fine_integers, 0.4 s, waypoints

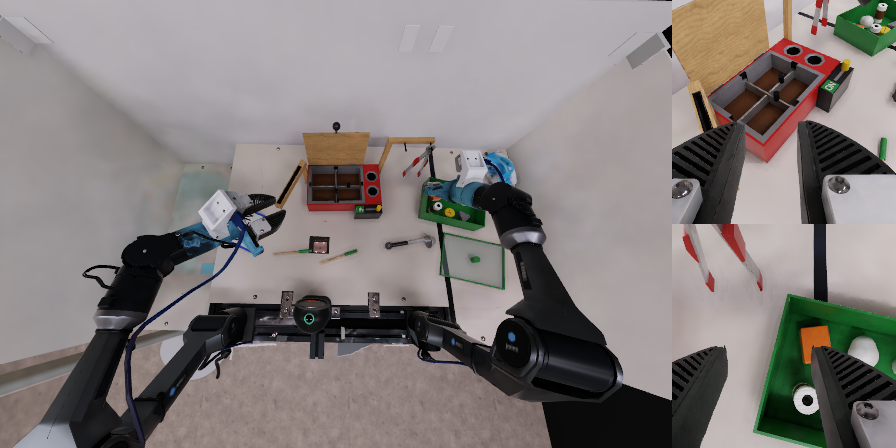R 404 -338 133, 55 3 -83, 3 -100 -1, 53. L 287 128 231, 57 -68 -46, -78 -63 -2, 32. Camera 115 -16 691, 28 -1 -96, 2 -100 1
40361,-33752,13287,-29860,-337,-9036,5314,28654,12791,23076,21342,-10343,13090,3168

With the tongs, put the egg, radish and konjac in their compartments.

45382,-30377,14986,-29445,-608,-10589,5380,29281,15438,25908,20482,-9007,14795,3198
